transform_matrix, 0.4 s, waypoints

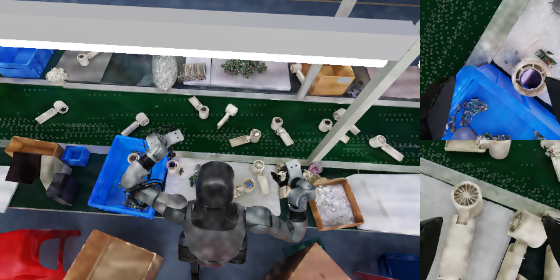R 241 -267 159, 72 34 -61, 43 -90 0, 82. L 298 226 154, 32 -18 -93, -82 -54 -18, 73. Camera -189 15 1108, 50 3 -87, 10 -100 2
right matrix: 0.548 0.429 0.718 0.241 0.258 -0.903 0.343 -0.267 0.795 -0.003 -0.606 0.159; gripper: 0.082
left matrix: 0.473 -0.822 0.318 0.298 -0.821 -0.542 -0.180 0.226 0.320 -0.176 -0.931 0.154; gripper: 0.073

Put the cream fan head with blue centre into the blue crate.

right matrix: 0.548 0.429 0.718 0.241 0.259 -0.903 0.342 -0.267 0.795 -0.002 -0.606 0.159
left matrix: 0.187 -0.973 0.137 0.269 -0.979 -0.173 0.111 0.196 -0.084 -0.155 -0.984 0.109; gripper: 0.074
